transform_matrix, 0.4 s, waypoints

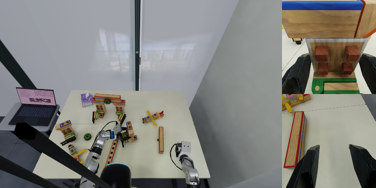R 270 -348 151, 82 -12 -55, -15 -99 -1, 41. L 390 -16 116, 25 -93 -27, -96 -27 2, 63. Camera -62 -68 1000, 68 -4 -73, -3 -100 2
right matrix: 0.545 -0.153 0.824 0.270 -0.095 -0.988 -0.121 -0.348 0.833 -0.013 -0.553 0.151; gripper: 0.041
left matrix: 0.092 -0.964 0.250 0.390 -0.258 -0.265 -0.929 -0.016 0.962 0.021 -0.273 0.116; gripper: 0.063

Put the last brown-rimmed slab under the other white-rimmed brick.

right matrix: 0.546 -0.154 0.824 0.270 -0.093 -0.988 -0.123 -0.349 0.833 -0.010 -0.554 0.150; gripper: 0.042
left matrix: 0.093 -0.964 0.250 0.388 -0.251 -0.266 -0.931 -0.016 0.963 0.024 -0.267 0.103; gripper: 0.076
